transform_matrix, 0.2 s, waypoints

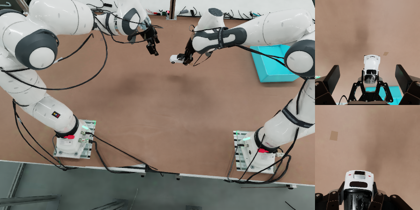R 452 -93 158, -1 24 -97, -100 2 1, 50. L 445 72 247, -1 -41 -91, 100 -1 -1, 88. Camera -281 26 1085, 41 3 -91, 7 -100 0
right matrix: -0.020 -1.000 -0.010 0.452 -0.969 0.017 0.245 -0.093 -0.244 0.015 -0.970 0.158; gripper: 0.050
left matrix: 0.004 1.000 -0.011 0.445 0.910 -0.008 -0.414 0.072 -0.415 -0.009 -0.910 0.247; gripper: 0.088

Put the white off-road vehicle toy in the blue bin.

right matrix: -0.015 -1.000 0.002 0.457 -0.967 0.015 0.256 -0.186 -0.256 0.002 -0.967 0.172; gripper: 0.010
left matrix: 0.014 1.000 -0.009 0.440 0.908 -0.017 -0.419 0.094 -0.419 -0.002 -0.908 0.262
